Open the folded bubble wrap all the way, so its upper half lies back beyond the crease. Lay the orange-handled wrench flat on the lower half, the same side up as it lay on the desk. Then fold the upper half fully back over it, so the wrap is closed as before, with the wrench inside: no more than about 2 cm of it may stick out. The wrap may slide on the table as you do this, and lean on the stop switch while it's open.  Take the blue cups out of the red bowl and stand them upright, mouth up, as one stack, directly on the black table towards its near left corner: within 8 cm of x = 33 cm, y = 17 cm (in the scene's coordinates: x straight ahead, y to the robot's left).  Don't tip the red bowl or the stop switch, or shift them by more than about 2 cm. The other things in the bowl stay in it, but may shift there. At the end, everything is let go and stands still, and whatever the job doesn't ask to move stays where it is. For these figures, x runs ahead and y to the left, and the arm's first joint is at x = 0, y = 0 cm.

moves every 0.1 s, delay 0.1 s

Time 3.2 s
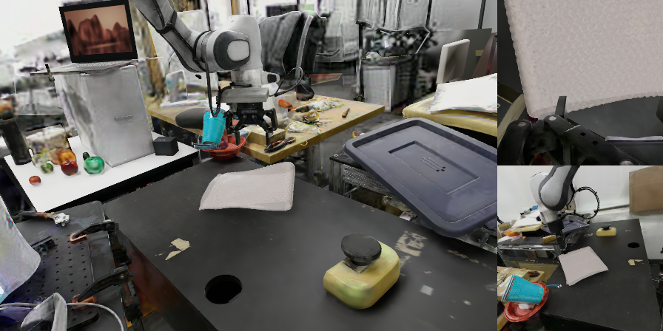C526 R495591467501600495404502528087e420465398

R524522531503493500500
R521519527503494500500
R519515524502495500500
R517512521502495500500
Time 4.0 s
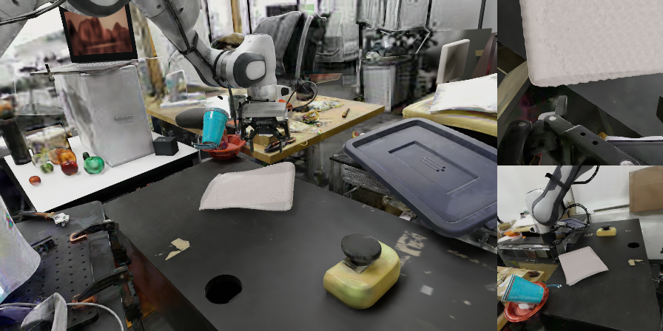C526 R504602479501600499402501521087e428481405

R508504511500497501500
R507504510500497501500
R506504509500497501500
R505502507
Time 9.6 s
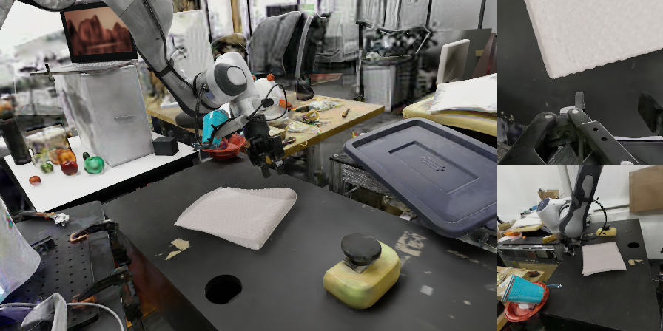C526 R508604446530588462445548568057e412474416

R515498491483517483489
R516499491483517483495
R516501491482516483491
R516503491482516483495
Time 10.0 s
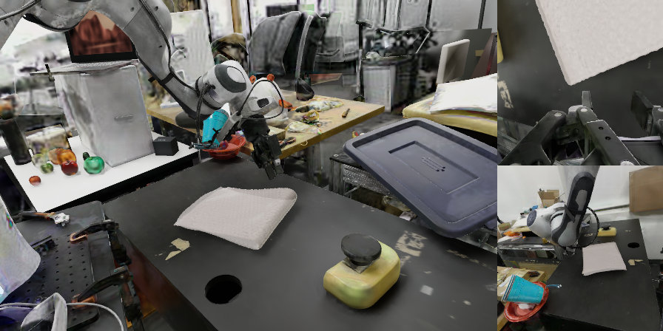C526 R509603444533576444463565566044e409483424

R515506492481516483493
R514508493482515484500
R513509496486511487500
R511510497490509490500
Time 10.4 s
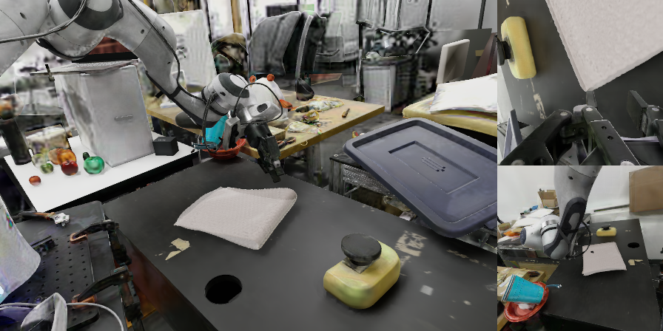C526 R511604442532560427481580557037e409496430

R509510497492508492500
R507510496493508493500
R507510496494508493500
R507509496496506494500
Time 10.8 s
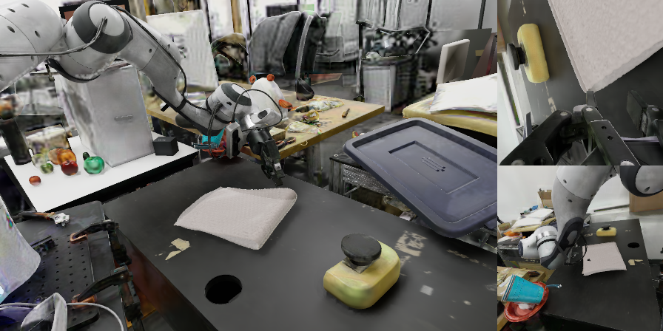C526 R511606441531550419489586549037e410508433

R507507496498505496500
R506504496500504497500
R506502496501503497500
R505500496501503497500
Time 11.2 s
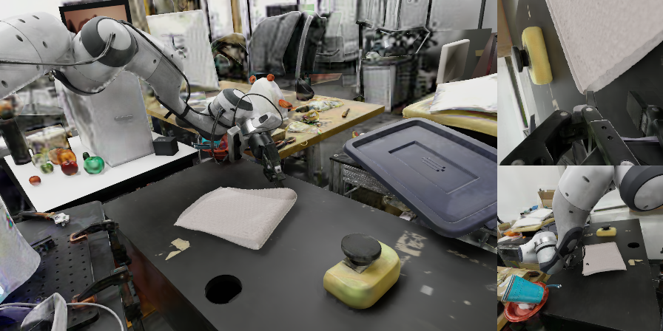C526 R512608442530547417492588546037e412515432

R504500495501503498500
R503501495501503498500
R502502496
R501502498
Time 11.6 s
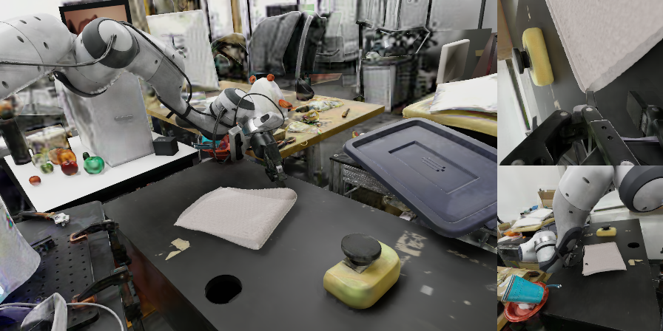C526 R513608441529547416494588547037e412515432

hold
hold
hold
hold
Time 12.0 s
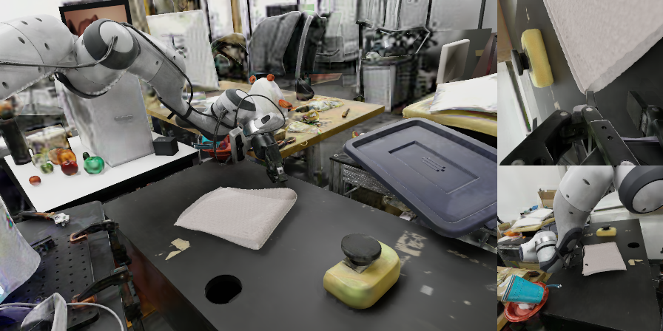C526 R513609440529547416495588548037e413516432

hold
R499499493498501500500
R498499486495502499500
R496499481495502499500
R495500479496501499500
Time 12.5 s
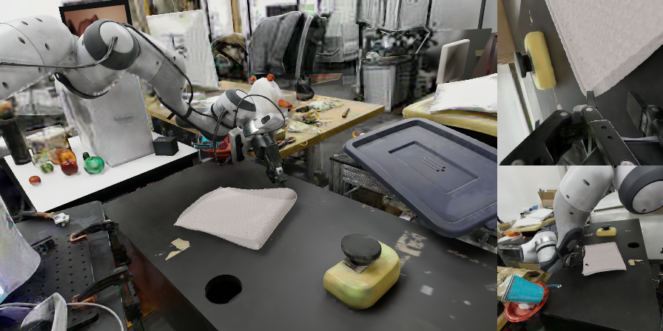C526 R513608439527545415496589546037e413516432

R493500479497501499500
R492498480
R493497486
R493497488
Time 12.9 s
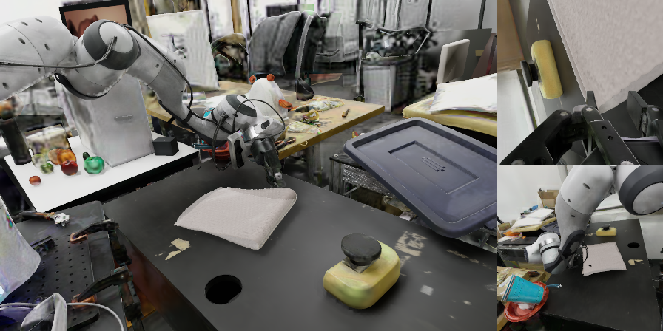C526 R511609433525542413498590543037e412516432

R493496490
R494496491502497500500
R496498493502497500500
R497501495501497500500
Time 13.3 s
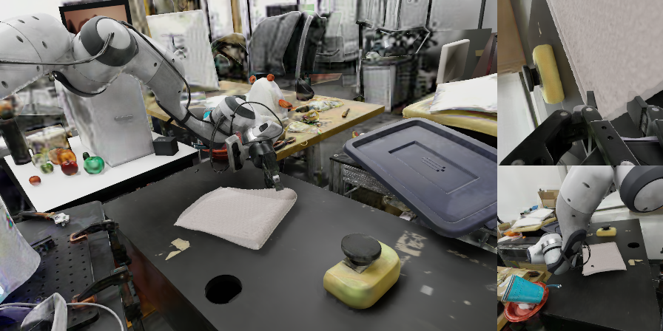C526 R510610431525541412499591542037e411515433

R498501497501497500500
R499503498501497500500
R500505499501497500500
R500505499501497500500
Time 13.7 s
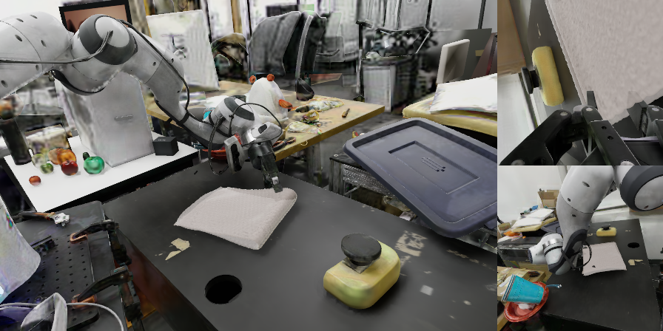C526 R509611430525541412499591542037e411514433

R500505499501497500500
R500505499501497500500
R500505499501497500500
R500505500501497500500
R500504500501497501500
R500504500
R500504499
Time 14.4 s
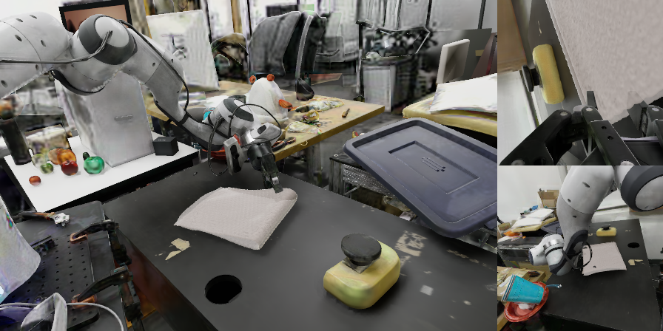C526 R509611430526540412499591541037e410514433

R500504499
R499504500
R499504500
R498504500
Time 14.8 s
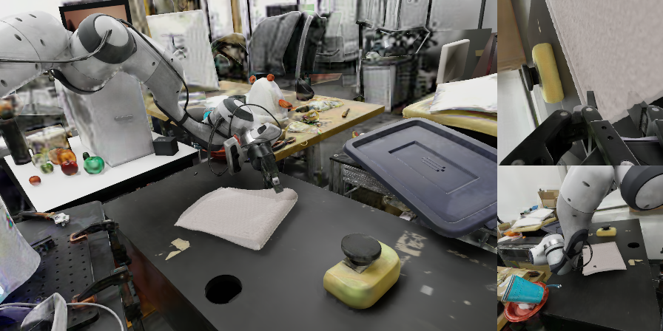C526 R510611430527541413498591542037e410514433

R498504500502500501463
R498504500502500501463
R498504500502500501466
R497507501503500501474
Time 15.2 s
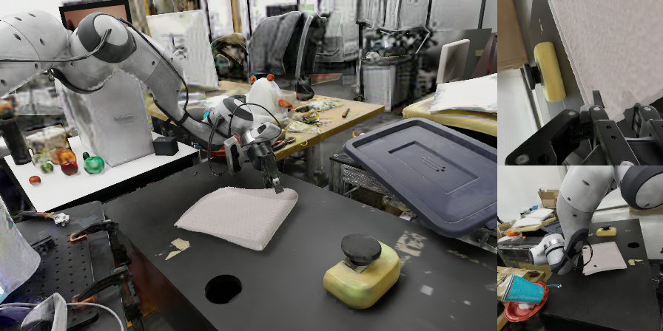C526 R510609429528539412499591541018e410513433

R496513502503500502482
R496515502503500502484
R495517502503500502486
R495517502503500502486
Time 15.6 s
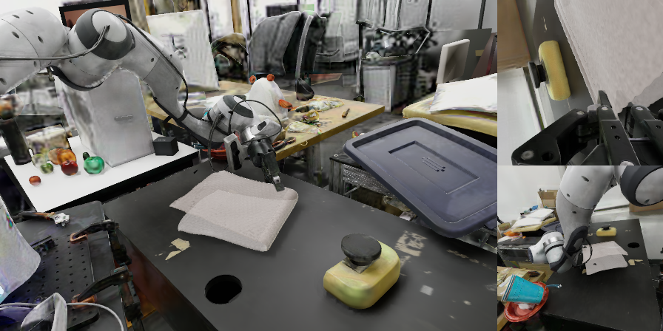C526 R510608429528539412499591541013e410511433

R495517502503500502486
R495517502503500502490
R495517502503500502490
R495517502503500502490
R496517502503500502490
R496518502504501502490
R496518502504501502490
R496518502504501502490
R496518502504501502490
R496518502504501502490
R496518502504501502490
R496518502504501502490
R496518502504501502490
R497507501505498510490
R499497500506496517490
R502495498507496524490
R505495497507497528488
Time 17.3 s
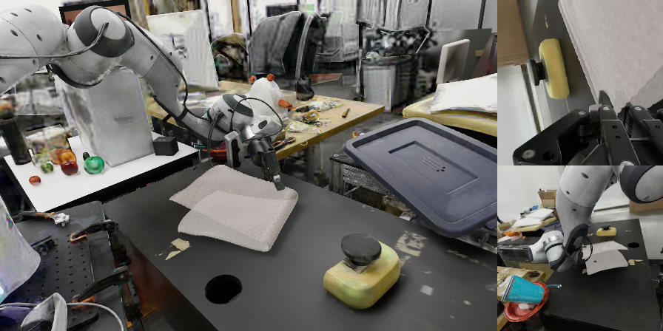C526 R510607429527541413492591540011e411510432

R504495495506500530489
R501496494504503530490
R492498495501506529491
R483500496499508529491
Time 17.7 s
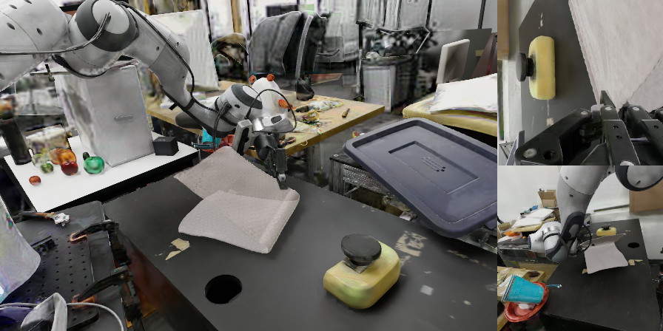C526 R512605427517549415468585542008e416506428

R478503497502508528493
R476507498506508527494
R479507498511508525495
R482504497514509524495
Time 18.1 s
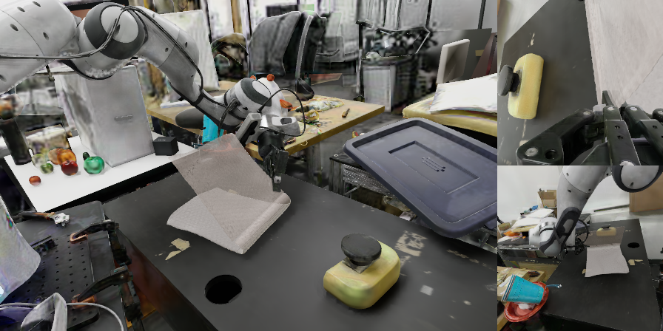C526 R506604424499553415451574546005e422507424

R482504497517511524495
R480505498520512524495
R480506500521512523495
R480506501522512522495
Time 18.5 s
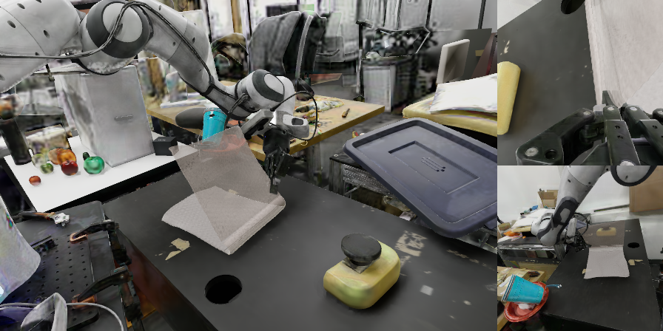C526 R504604422481562424443557560004e427505419

R480506504523512521495
R482504504523511520495
R486498502522510519495
R488495502523510518495
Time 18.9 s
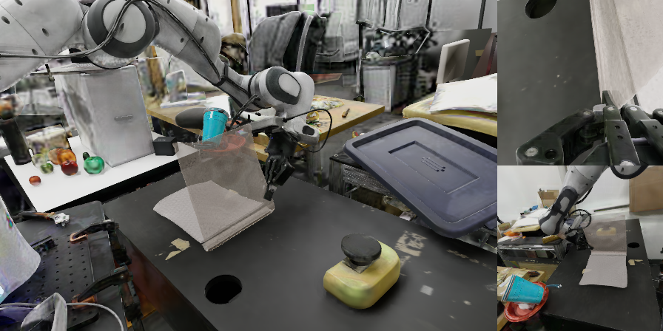C526 R499608422462571441443532576005e433503411

R488494503523510518495
R489495503523509517495
R489496503523509516495
R489498503522508515495
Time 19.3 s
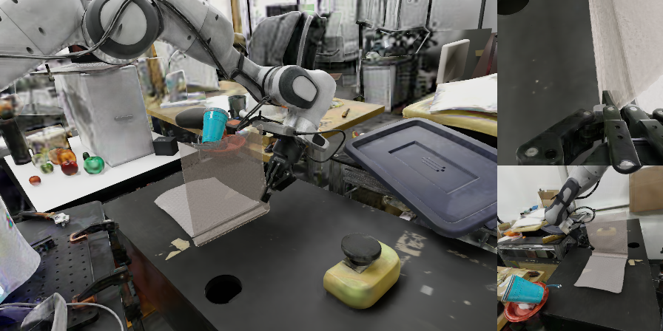C526 R497608421446575461448507585004e438502403

R488499503522508514495
R487500502521507513495
R486500502521507512495
R485501502520507512495
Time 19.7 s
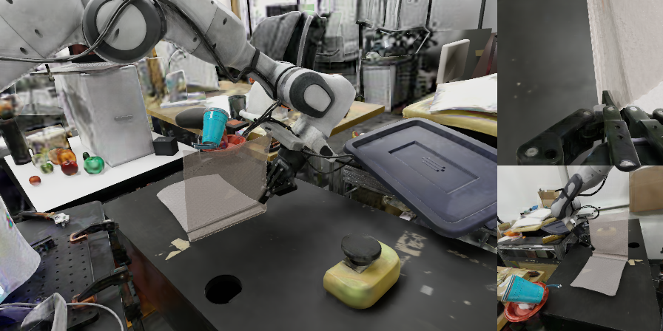C526 R496608422436574481456485589004e442501396

R485502501519506511495
R486503501519506510495
R488502501514504508495
R492501501510502505495
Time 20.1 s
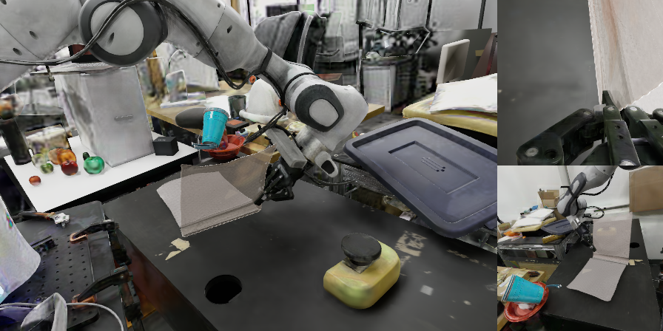C526 R492609422428570498465467587004e444501390

R496499502506501503495
R498498503505500501495
R500497503504500501495
R501497501504500501495
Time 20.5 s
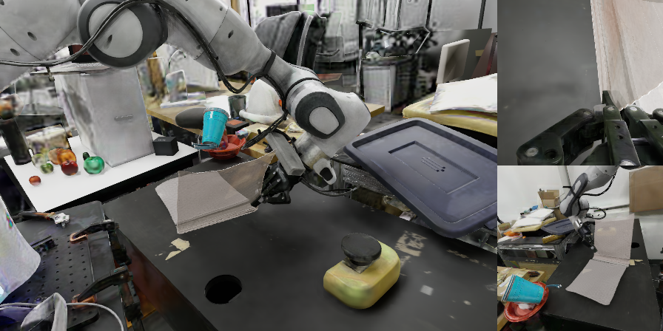C526 R491610422426568502467462587004e445501388

R501497499
R501498498
R501498497
R500498498
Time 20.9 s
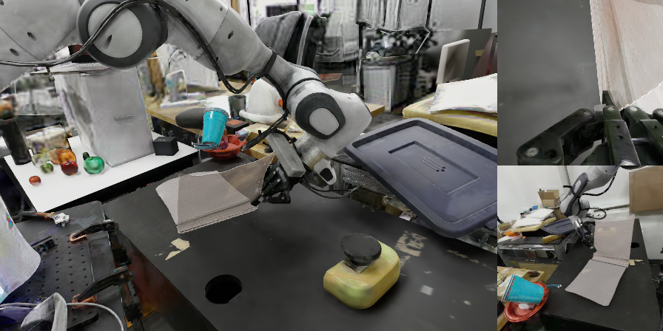C526 R491610423426567504467459585004e445501388

R500498498
R499498499
R499498499
R499498500
R499498500
hold
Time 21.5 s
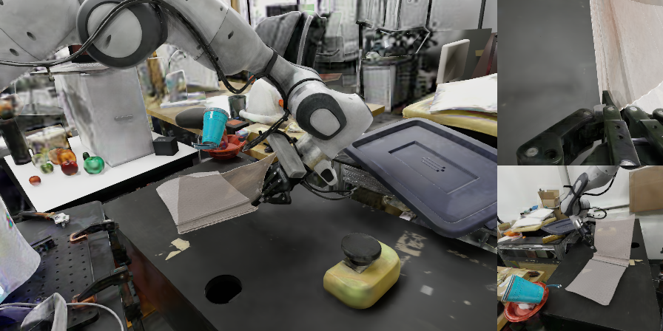C526 R491609422426567505468459585004e445501388

hold
hold
hold
hold
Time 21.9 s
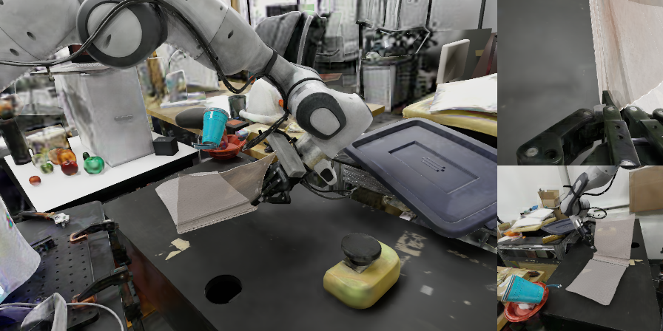C526 R491609422426567504468459585004e445501388

hold
hold
hold
R505499500500500500514
R509498501500500500508
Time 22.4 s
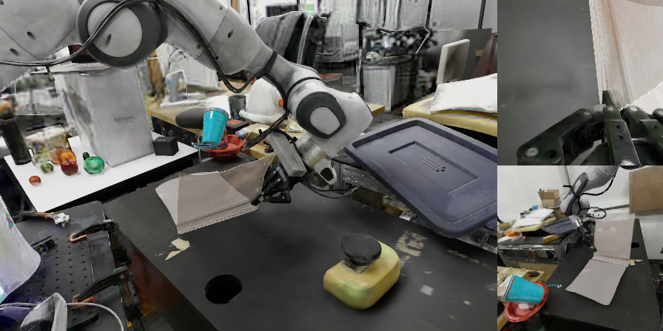C526 R491609422426567504467459585005e445501388

R518489501497501495529
R526484502494502490520
R525473504493498484526
R522464507492494479517
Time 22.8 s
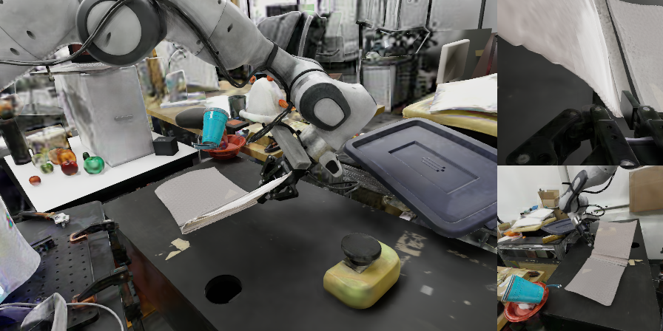C526 R496605423429570503466461586028e444499389

R510459508493489476513
R498457508493486476505
R477464506496482480506
R462472503498479484500
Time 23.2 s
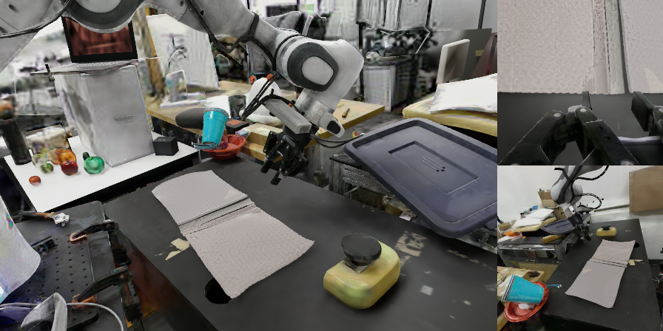C526 R502593427446584494450474583046e438486392

R465485496499484489500
R460493494501483492500
R457497494502481494500
R460499494502482495500
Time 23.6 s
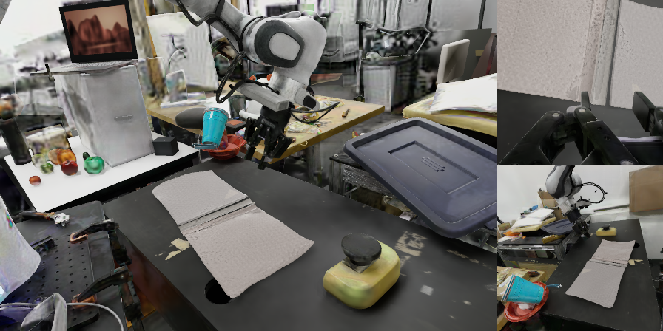C526 R492586430455588485436480574047e427470394

R456498499503480495500
R454496502503479494500
R458496502503480494500
R455495503503479494500
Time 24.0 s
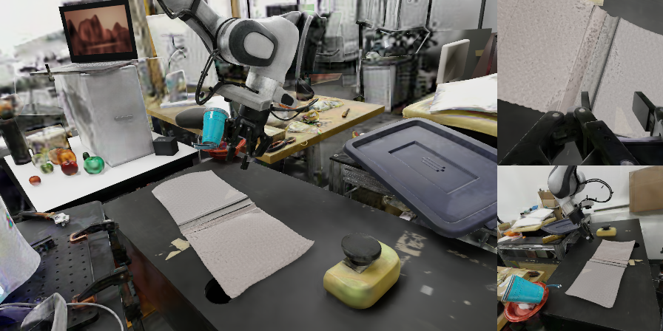C526 R480585431460589480424479561047e419461393

R454494503504478494500
R459495502504479494500
R457495502504479494500
R456495502504478494500
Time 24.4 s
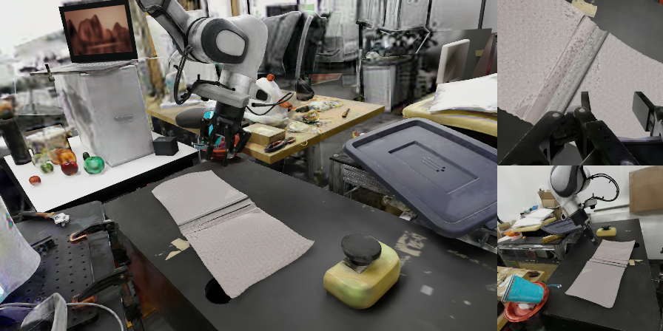C526 R468584433466591476414480546047e411454391

R461496502504479495500
R459496502504478495500
R457497502505477495500
R462497501505479495500
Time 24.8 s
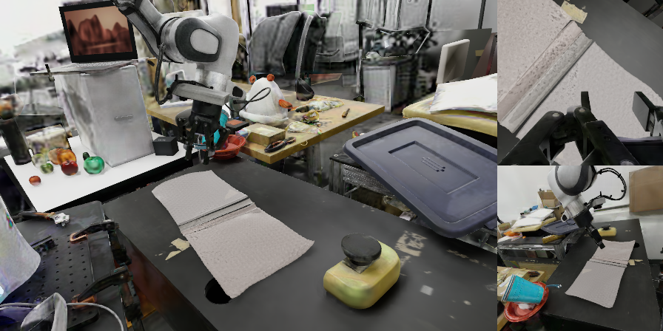C526 R455583434471592473407479529047e403449389

R460498501505478495500
R458498500505477495500
R463499500505479495500
R460499500506478495500
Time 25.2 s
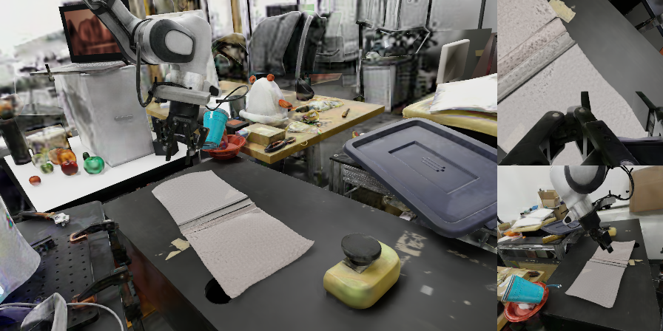C526 R443583435477593472403479511047e395445385

R459500500506477495500
R464500500505479495500
R462500499505478495500
R460500500506477496500
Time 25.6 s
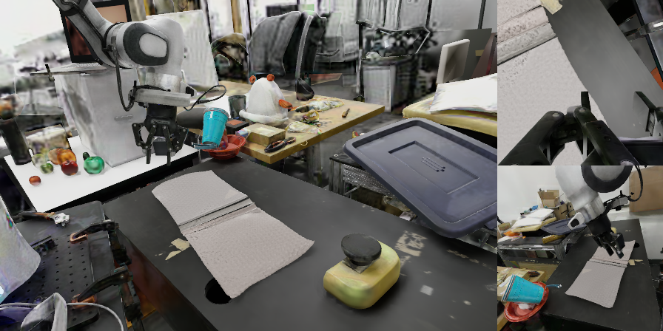C526 R430583435482594471402479493047e388442382

R465501500506479496500
R462501499506478496500
R460502499507477497500
R464502500506479497500
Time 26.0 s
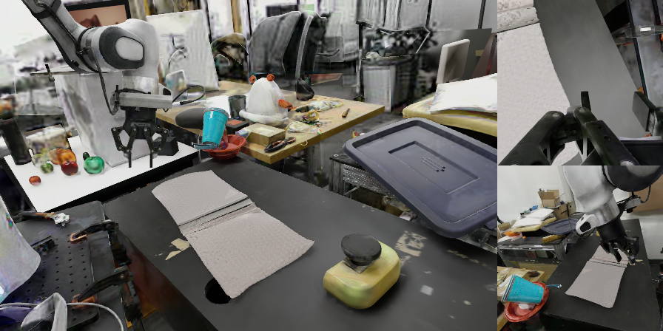C526 R418584434488595471406480474047e382440379

R461502500507479498500
R458503500507478498500
R462503501507480499500
R459503500507480499500
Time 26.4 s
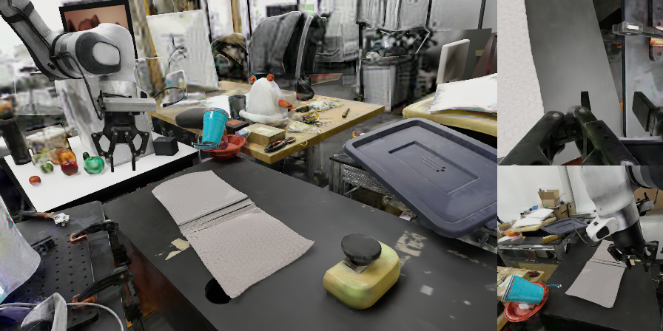C526 R406586434492596473412481456047e376438375

R457504500508479499500
R462504500507480499500
R460505499507479499500
R459505499508479499500
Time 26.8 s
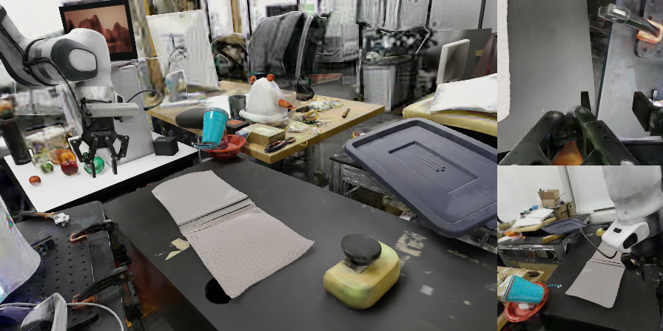C526 R394588433496597475422481440047e371438372

R462505500507481500500
R460505499507480500500
R459506499508478500500
R463505500507480500500
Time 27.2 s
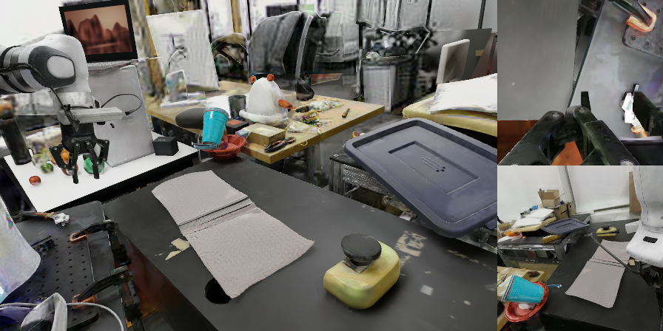C526 R382590432498597478434482427047e367437370

R461506499506479500500
R459506499505478500500
R462506500504480500500
R460507500504479500500
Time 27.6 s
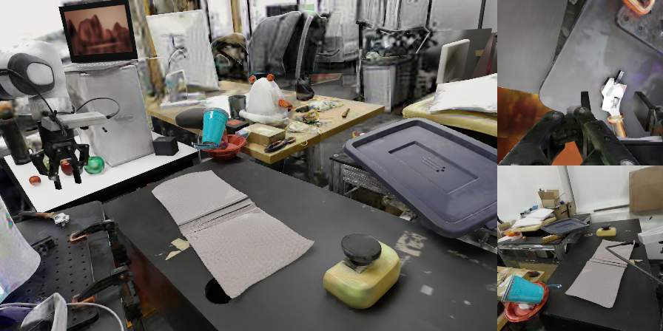C526 R368592430501598480451483415047e365437368

R460508500504480501500
R461509501504481501500
R470508501504485501500
R474508502504487501500
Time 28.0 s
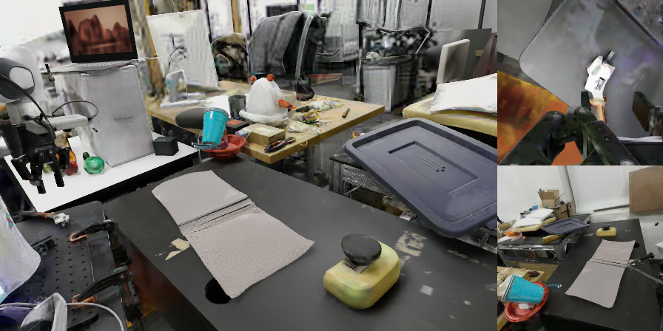C526 R359593429503598481464483408047e363437368

R477508502504488502500
R478507503504489502500
R479507502503490502500
R481506503503491502500
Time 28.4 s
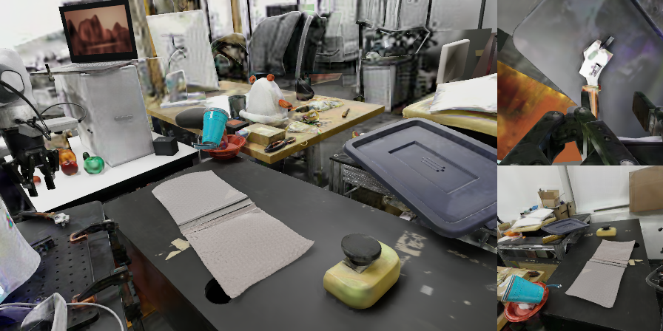C526 R353594428504598483473484405047e362438369

R482506503503492501500
R483506504504492501500
R483505504504492501500
R483505504503492502500
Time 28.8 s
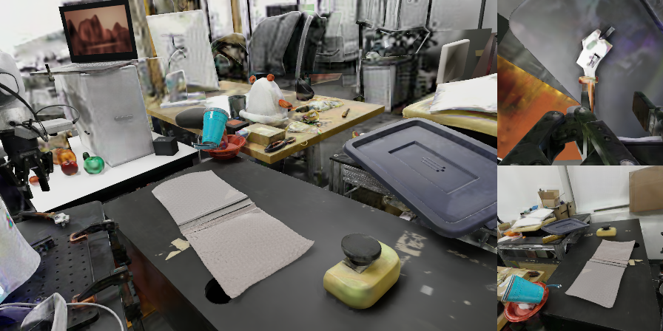C526 R350595428505598483478485404047e362438370

R486504503503494501500
R489504504503495501500
R491503505503496501500
R492503505503496501500
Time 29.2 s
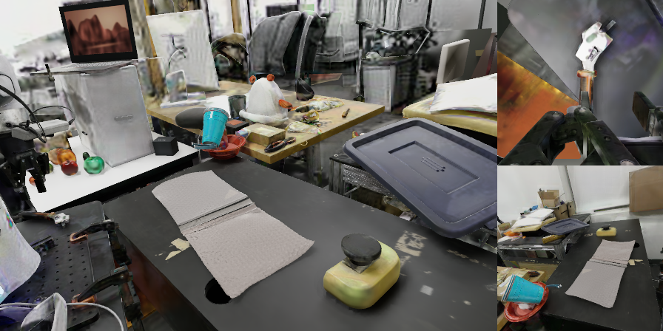C526 R348596427505599484481485403047e362438370

R493503505503497501500
R493503505503497501500
R494503503502497501500
R497502502
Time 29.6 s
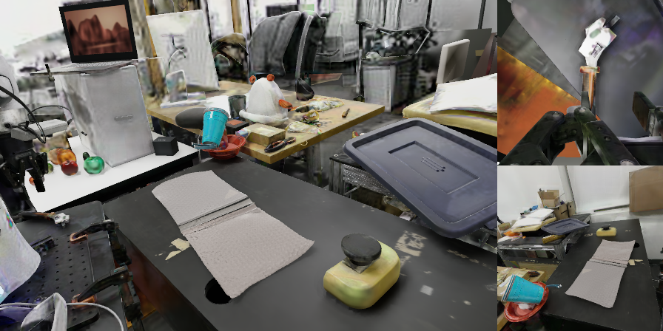C526 R346596429505599486483487402047e362438371

hold
hold
hold
R502500500
